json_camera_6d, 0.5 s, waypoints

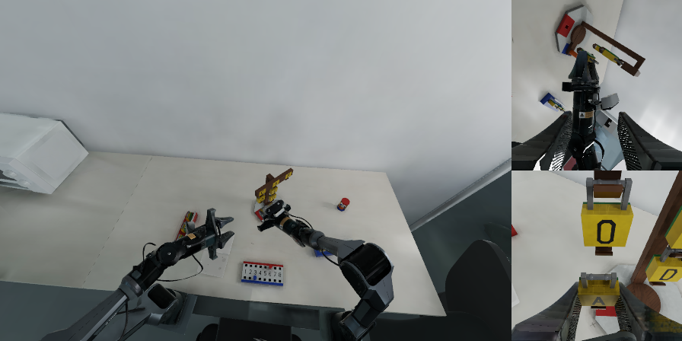R 39 175 882, -55 -21 81, 78 -47 41, 33. L -90 191 690, 66 -15 73, 0 -98 -20, 49. Camera 917, 2 -63 -78
{"right": {"position": [0.039, 0.175, 0.882], "rotation": [-0.297, -0.854, -0.427, 0.782, -0.474, 0.405], "gripper": 0.033}, "left": {"position": [-0.090, 0.191, 0.690], "rotation": [-0.749, -0.132, 0.650, 0.001, -0.980, -0.197], "gripper": 0.049}}

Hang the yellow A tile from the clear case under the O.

{"right": {"position": [0.039, 0.170, 0.881], "rotation": [-0.291, -0.855, -0.429, 0.784, -0.470, 0.405], "gripper": 0.023}, "left": {"position": [-0.090, 0.191, 0.689], "rotation": [-0.749, -0.137, 0.649, 0.003, -0.979, -0.203], "gripper": 0.050}}
